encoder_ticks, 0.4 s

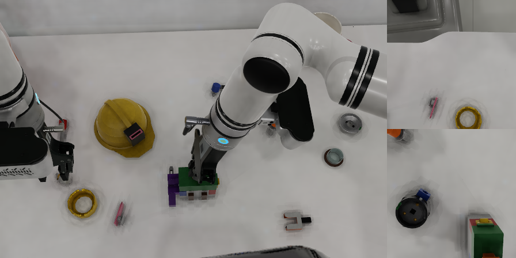R joints 66 100 -130 -69 73 74 151, 339 -11 107, 0 26 -96, -100 7 2, 7. L joints -70 -75 145 65 -98 -84 144, 341 207 161, -14 1 -99, 7 100 0, 28. Camera 98 21 775, 43 -5 -90, -12 -99 0
2800,3183,573,1261,2881,2889,3770,7,1247,1194,3693,2786,935,1097,3688,28

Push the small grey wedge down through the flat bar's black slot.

2809,3171,582,1245,2889,2905,3787,0,1256,1189,3696,2782,952,1124,3678,28
